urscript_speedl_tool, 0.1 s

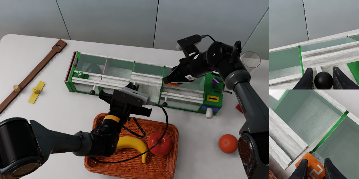R 122 780 396, -45 88 18, 81 31 50, 17. L -4 782 359, 34 36 87, 93 2 -37, 18. Camera 939, 0 91 41, 100 0 0

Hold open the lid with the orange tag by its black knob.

speedl(in_tool([0.009, -0.020, 0.017, 0.00, 0.00, 0.00]), a=5) # right
rq_move(232) # right
speedl(in_tool([0.000, 0.000, 0.000, 0.00, 0.00, 0.00]), a=5) # left
rq_move(226) # left
